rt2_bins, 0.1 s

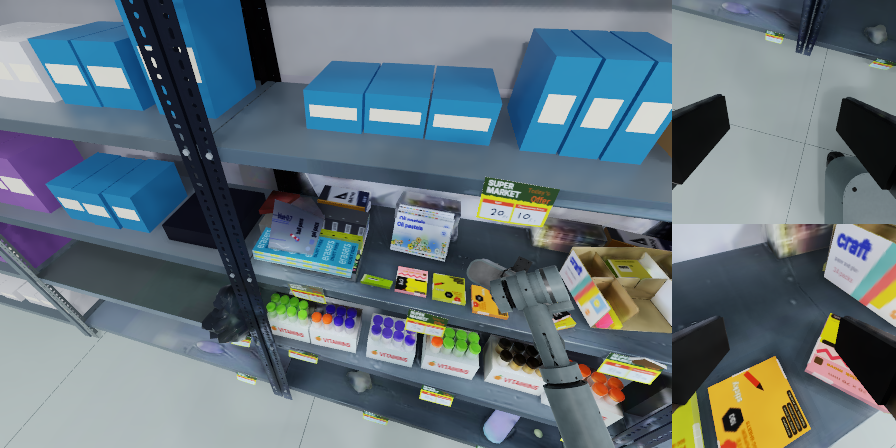R 748 -389 71, 60 -51 -62, -64 -77 0, 88. L 417 406 -278, 43 0 -90, -1 -100 -1, 88. Base. Camera 260 2 679, 74 4 -67, 3 -100 -2

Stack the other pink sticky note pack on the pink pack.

0 126 124 126 128 128 122 0 128 128 128 128 128 128 1 128 128 128
